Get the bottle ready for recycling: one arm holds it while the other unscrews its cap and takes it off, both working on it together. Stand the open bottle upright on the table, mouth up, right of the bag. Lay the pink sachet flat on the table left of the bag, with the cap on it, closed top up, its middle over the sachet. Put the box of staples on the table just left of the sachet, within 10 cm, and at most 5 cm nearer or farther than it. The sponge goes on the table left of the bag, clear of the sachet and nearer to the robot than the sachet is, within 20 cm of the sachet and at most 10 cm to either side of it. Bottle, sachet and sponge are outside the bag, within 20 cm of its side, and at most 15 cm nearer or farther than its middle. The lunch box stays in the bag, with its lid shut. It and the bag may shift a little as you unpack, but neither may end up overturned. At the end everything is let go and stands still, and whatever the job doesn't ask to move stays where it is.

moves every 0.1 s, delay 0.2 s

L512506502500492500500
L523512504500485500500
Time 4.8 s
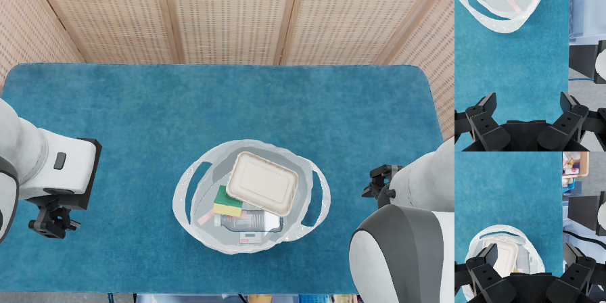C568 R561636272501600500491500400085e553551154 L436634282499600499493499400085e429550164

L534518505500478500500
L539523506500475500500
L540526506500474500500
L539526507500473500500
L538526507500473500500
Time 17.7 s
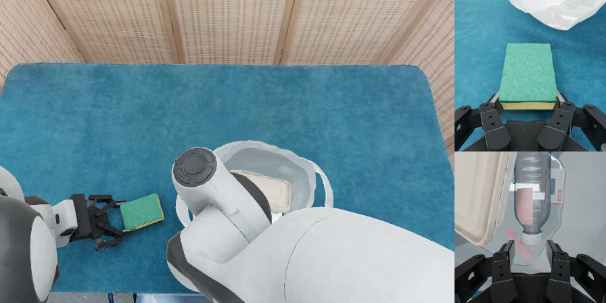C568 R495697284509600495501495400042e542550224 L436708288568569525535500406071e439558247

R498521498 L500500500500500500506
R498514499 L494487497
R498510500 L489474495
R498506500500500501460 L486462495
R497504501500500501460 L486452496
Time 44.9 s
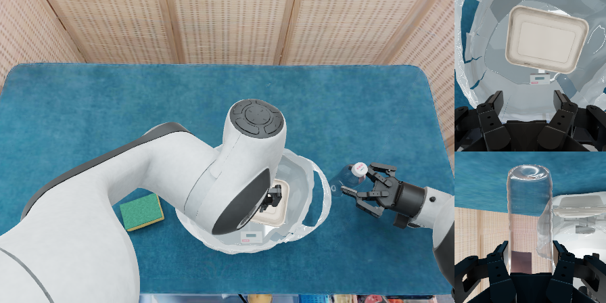C568 R575686309413521545454500411053e576571249 L510669284500599486600500498067e444545214

L514501492
L512501493
L512501493
L512501493
L511501493
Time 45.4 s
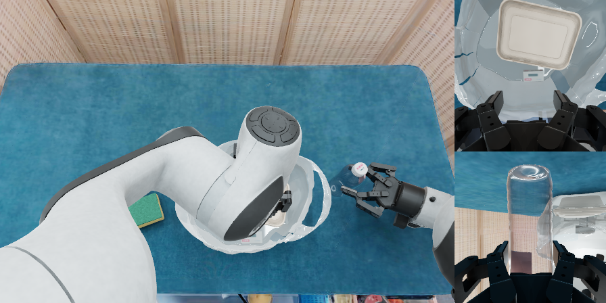C568 R575686309413521545454500411053e576571249 L514669282499599486600500498067e445545215

L508500494
L506500496
L504500497
L503500497
L503500497
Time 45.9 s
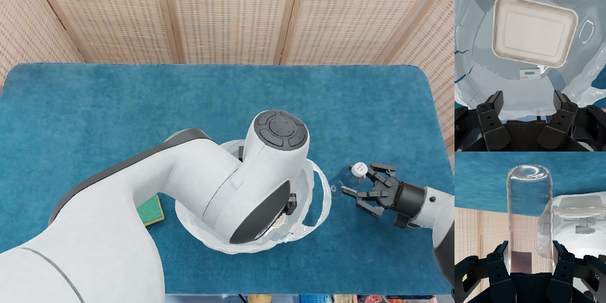C568 R575686309413521545454500411053e576571249 L516669281499599486600500498067e446545215

L503500498
L502500499
hold
hold
hold
hold
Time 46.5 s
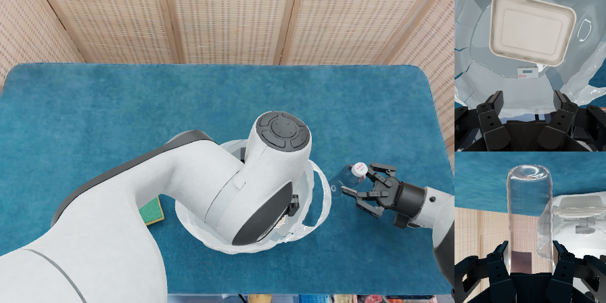C568 R575686309413521545454500411053e576571249 L517669280500599485600500498067e446545215

hold
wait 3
L499513496
L498527493
L497539490500499500500
L496547487
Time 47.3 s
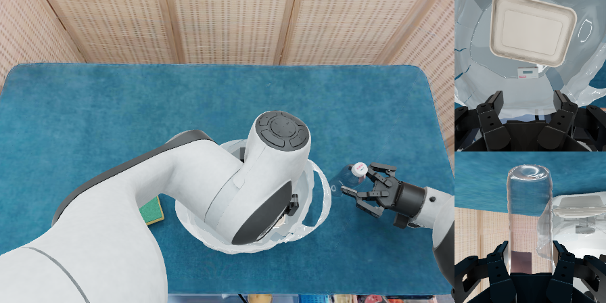C568 R575686309413521545454500411053e576571249 L517673280500599485600500499067e448546217

L496549487500498500500
L496548488
L497546492
L498546494
L499543497
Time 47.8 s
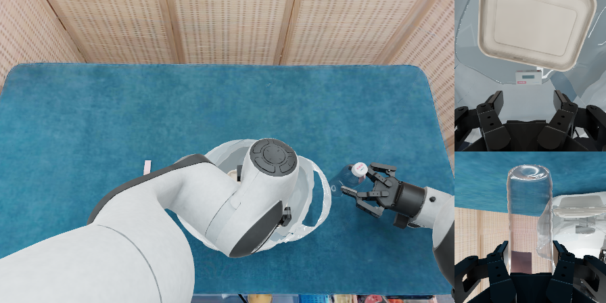C568 R575686309413521545454500411053e576571249 L516689277500599485600500500067e453549223

L500542498
L500534498
L500528499
L501521500
L502518501
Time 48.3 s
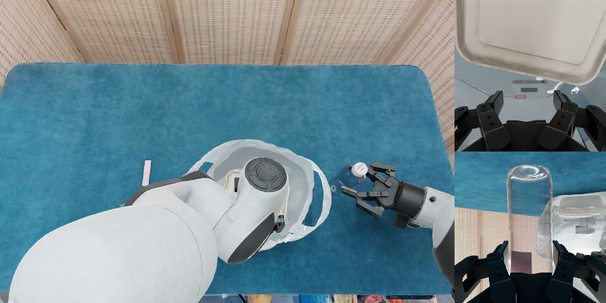C568 R575686309413521545454500411053e576571249 L515704275500599484600500501067e459554231

L502511502
L502506502
L501502502
hold
L501500501501501500460
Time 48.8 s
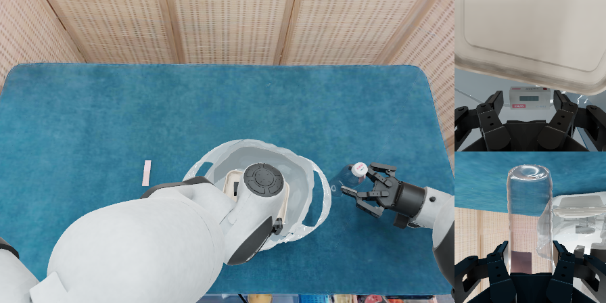C568 R575686309413521545454500411053e576571249 L515708275500599484600500501067e461557234

L500500501501501500460
L500500500500501500460
L499500500500501500460
L499500500500500500460
L498501500500500501460
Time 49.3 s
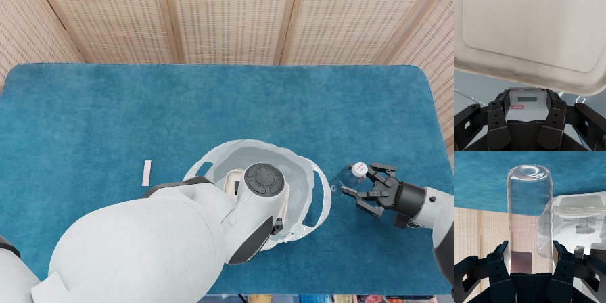C568 R575686309413521545454500411053e576571249 L516708276501599485600500501046e462557234

L498486500500500501460
L498472500500500501460
L498455501
L497440502
L496428504
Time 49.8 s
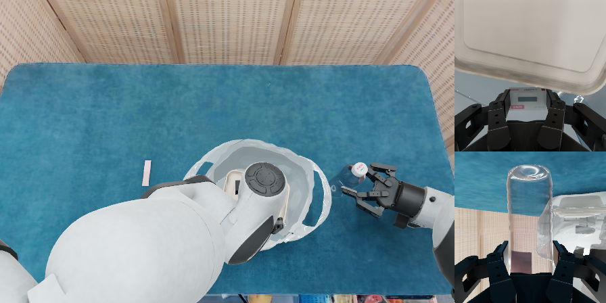C568 R575686309413521545454500411053e576571249 L516705277501599485600500500046e460555231

L494422506
L491423507
L488426508
L479437510499502501490
L472447512499506501490
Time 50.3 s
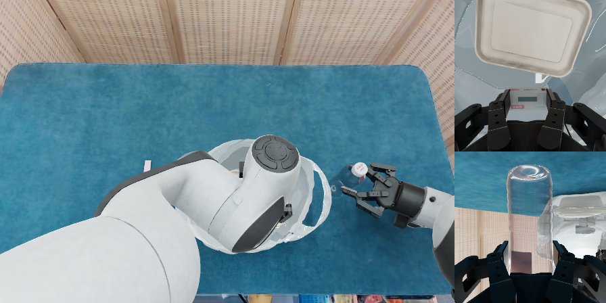C568 R575686309413521545454500411053e576571249 L517681281501599486600499500046e451548222

L463461514498513501490
L456472515498519501490
L464481510498517501490
L462488509498517501490
L460491509498519501490
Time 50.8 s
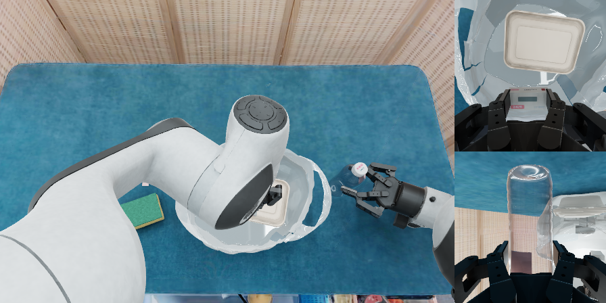C568 R575686309413521545454500411053e576571249 L507668288498599487599500487046e444545215

L461493507498518501490
L457493509498519500490
L454493509498520500490
L457493506498518500490
L455493507498519500490
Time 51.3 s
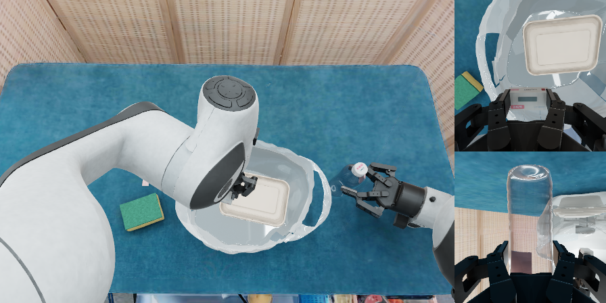C568 R575686309413521545454500411053e576571249 L492668297495599487593500463046e441545216

L455493507499520500490
L459493505499518500490
L457493506499519500490
L456493507499520500490
L460493506499518500490
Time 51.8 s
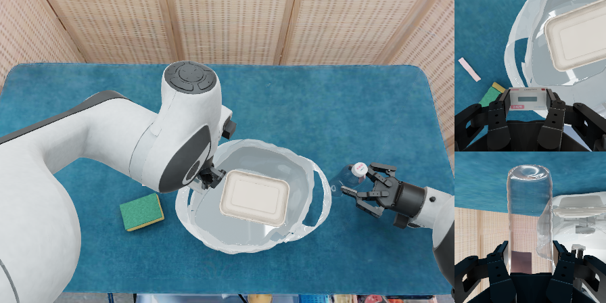C568 R575686309413521545454500411053e576571249 L478668303491599489582501443046e439544217

L458493508499519500490
L457494509499520500490
L461494508499519499490
L460496510499519499490
L459499512500521499490
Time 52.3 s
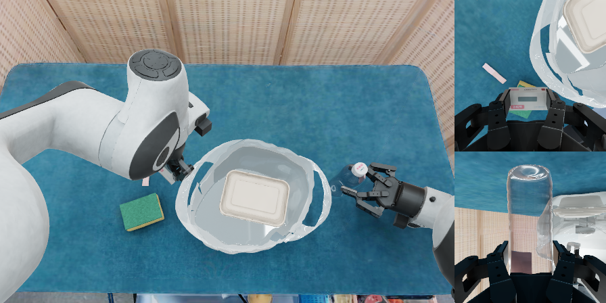C568 R575686309413521545454500411053e576571249 L464668309488599490568501427046e437544217

L466500511500518499490
L465506511500519499490
L464513511500521499490
L471514509500518499490
L471521508500517499490
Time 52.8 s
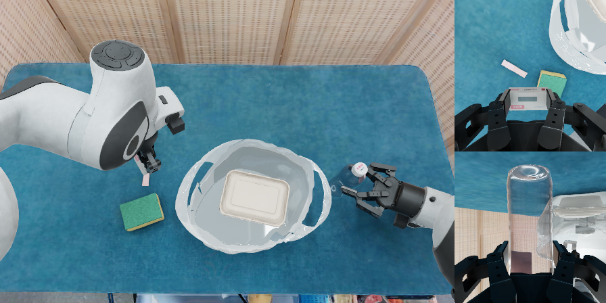C568 R575686309413521545454500411053e576571249 L450668314486599493549500413046e435545219

L471526508500517500490
L476524506500514500490
L476530504499514500490
L477535504499514499490
L479534503500513499490
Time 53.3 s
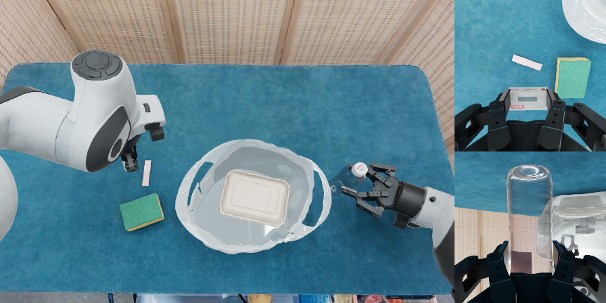C568 R575686309413521545454500411053e576571249 L440677318485599496531501405046e435546225

L479539503500513499490
L480541502500514500490
L481541502499513500490
L482539502499512500490
L484534502500511499490
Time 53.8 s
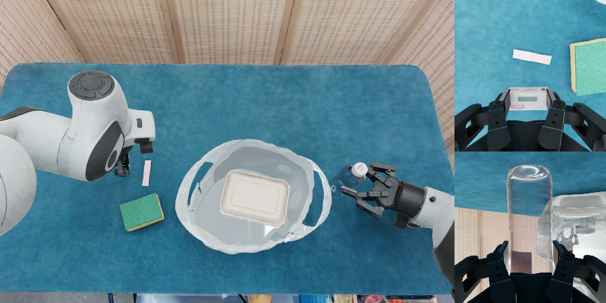C568 R575686309413521545454500411053e576571249 L432692320485599498514500401046e436551235

L486528503500509499490
L489522502500508499490
L492517502500506499490
L495513503500505499490
L496509503500504499490
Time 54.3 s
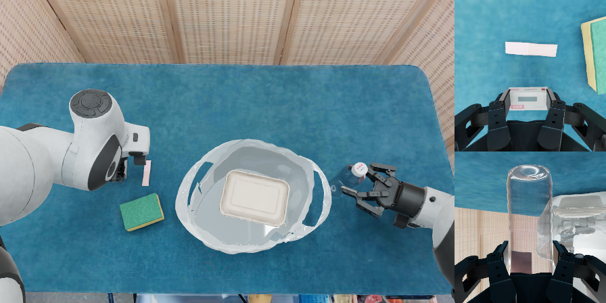C568 R575686309413521545454500411053e576571249 L428702320484599499504500400046e437555242

L498508503500503499490
L499508503
L500509503
L501510503
L501508502
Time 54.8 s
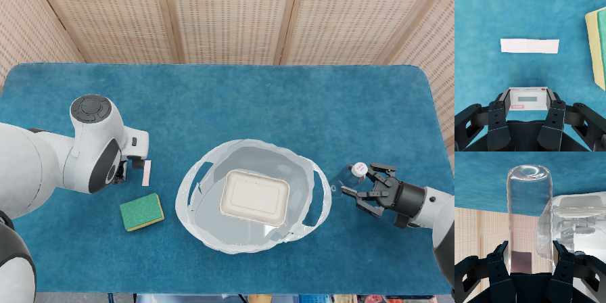C568 R575686309413521545454500411053e576571249 L427706320484599500501500400046e437557245

L500505502
L500502502
L500500503
L500499503
L501499503
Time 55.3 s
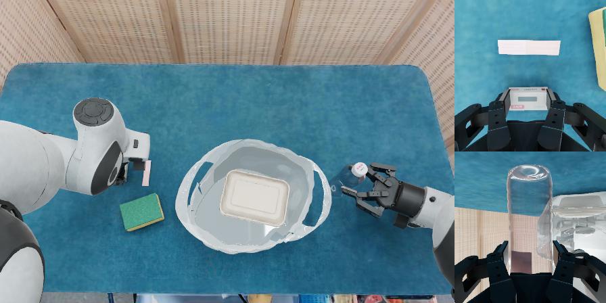C568 R575686309413521545454500411053e576571249 L427707320484599500501500400046e437558247

hold
hold
hold
hold
hold
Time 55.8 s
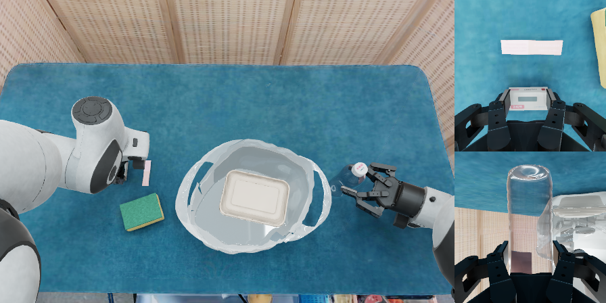C568 R575686309413521545454500411053e576571249 L427707321485599500501500400046e437558247

hold
L500500499500500500526
L500500499500500500526
L500500499500500500526
L500500499500500500520
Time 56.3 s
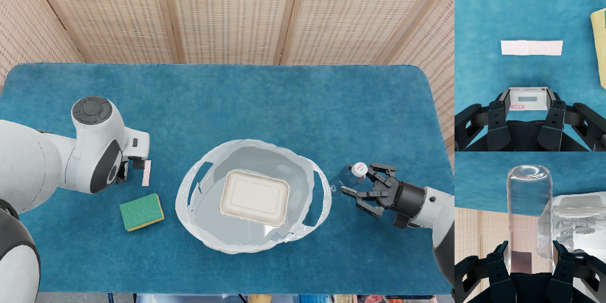C568 R575686309413521545454500411053e576571249 L427707321485599500500500400052e437558247

L500486499500500500512
L500471499
L506450498500500500476
L511432496499500500476
L517419493499500500478
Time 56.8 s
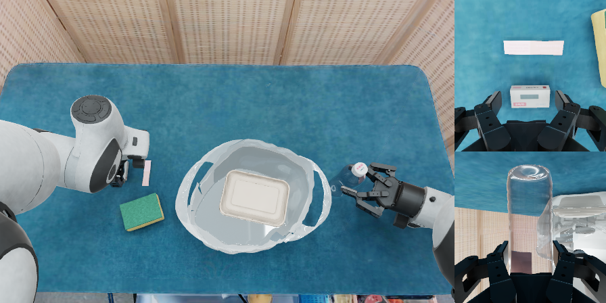C568 R575686309413521545454500411053e576571249 L427704322485599501500501400069e436555243

L521414491499500500487
L525418488
L527424487
L533437486
L538447486
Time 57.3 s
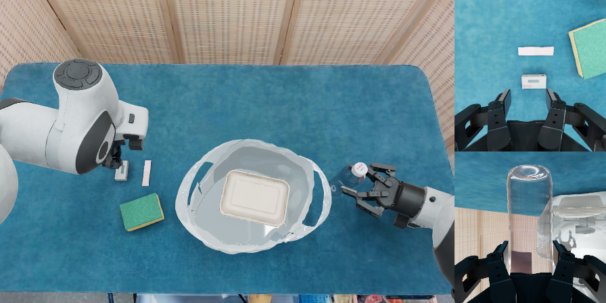C568 R575686309413521545454500411053e576571249 L435674323486599501499501400047e434547226

L543460486
L545469487498498500500
L537479488
L537485489
L539489489498498499500
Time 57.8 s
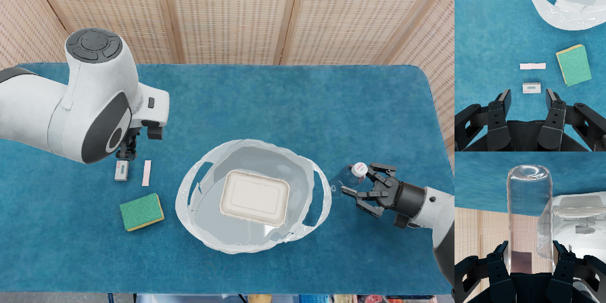C568 R575686309413521545454500411053e576571249 L450661321487599502497502400047e434544217

L539490489498498499500
L543492489
L545493490498498500500
L544495491498498500500
L545496492498498500500
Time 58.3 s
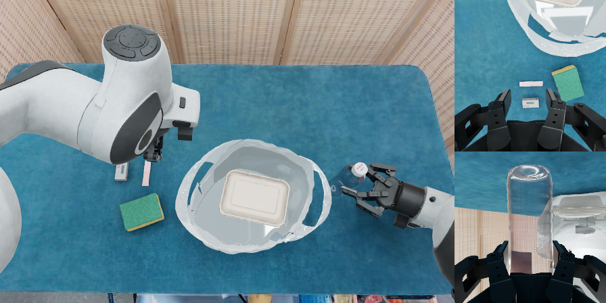C568 R575686309413521545454500411053e576571249 L467659318489599502496502400047e436544216

L546498493497497500500
L544499494497497500500
L546499494497497500500
L547499495497498500500
L545498495498498500500
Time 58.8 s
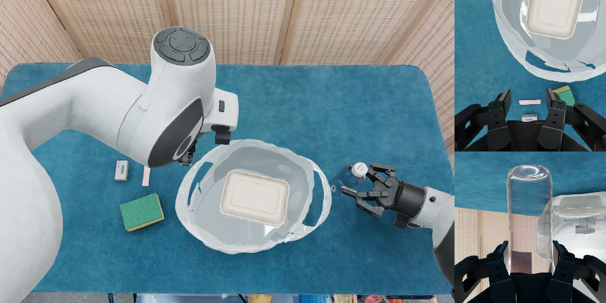C568 R575686309413521545454500411053e576571249 L482658316491600502495502400047e440545217

L546498495498498500500
L546498494498497500500
L545498494497497500500
L546498494497497500500
L546498495497498500500
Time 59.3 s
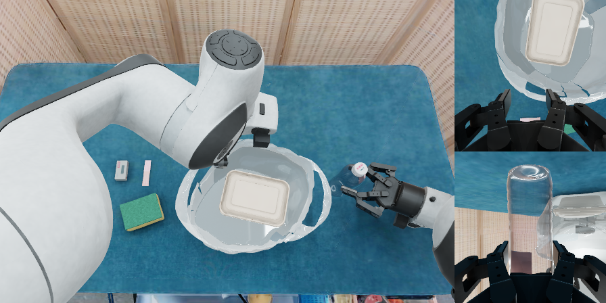C568 R575686309413521545454500411053e576571249 L502657314493600503494502400047e445547221

L545499496497498501500
L546499495498498501500
L547499495498498501500
L546499495498498501500
L546498496498498501500
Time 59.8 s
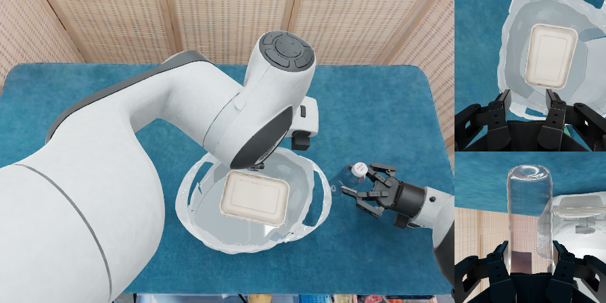C568 R575686309413521545454500411053e576571249 L518657313495600502493502400047e450549225

L547498497498497501500
L545498497498497501500
L546499497498498501500
L547499497498498501500
L545499497498498501500
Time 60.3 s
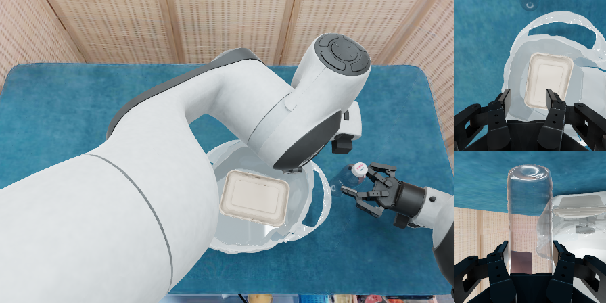C568 R575686309413521545454500411053e576571249 L537656311497600502492501400047e457553230

L546499497498498501500
L547499498499498502500
L546499498499498502500
L547499498
L546499499499498502500
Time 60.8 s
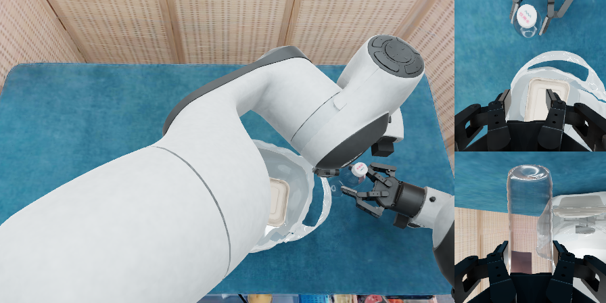C568 R575686309413521545454500411053e576571249 L554656309500600500491500400047e465559235

L543499500
L531499502500498503500
L526499503501498503500
L522499502501498503500
L520498502501498503500
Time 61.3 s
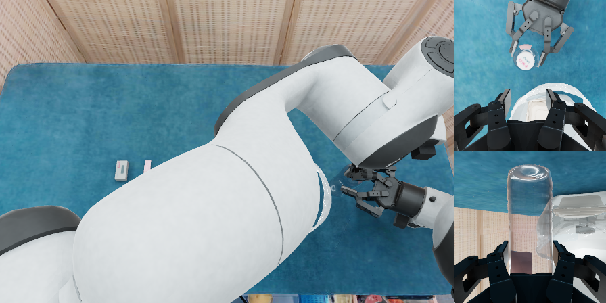C568 R575686309413521545454500411053e576571249 L568656307501600499491500400047e472565238

L518498500501498503500
L515499500501498503500
L512499500501498504500
L510499500501498504500
L509498500501498504500
